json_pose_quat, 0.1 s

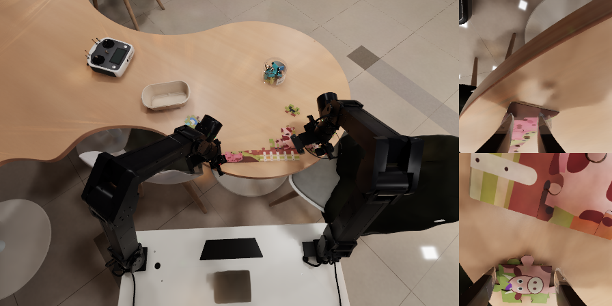R 361 -324 14, 1 0 -100, 97 24 1, 54. L 327 22 15, 11 -33 -94, 95 32 0, 23. Camera 11 -4 805, 39 -1 -92, -4 -100 -1
{"right": {"position": [0.361, -0.324, 0.014], "rotation": [0.003, 0.618, 0.786, 0.001], "gripper": 0.054}, "left": {"position": [0.327, 0.022, 0.015], "rotation": [0.140, 0.572, 0.802, -0.103], "gripper": 0.023}}

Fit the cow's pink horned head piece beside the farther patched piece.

{"right": {"rotation": [0.002, 0.617, 0.787, 0.001], "gripper": 0.052}, "left": {"rotation": [0.141, 0.571, 0.802, -0.103], "gripper": 0.022}}
